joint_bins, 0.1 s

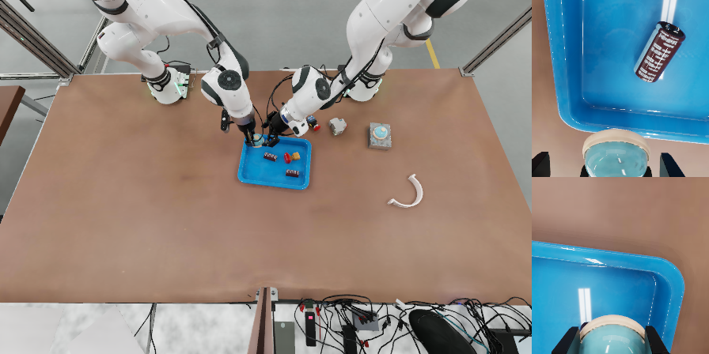R joints 47 18 5 -123 5 145 138, 349 -47 123, 0 12 -99, -100 -1 0, 55. L joints -11 24 -47 -132 -42 174 -100, 341 2 133, 0 -56 -83, 100 1 -1, 88. Camera 816 24 948, -33 -1 -94, 0 100 -1

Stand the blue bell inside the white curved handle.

128 128 128 128 128 127 128 43 128 128 128 128 128 127 128 255
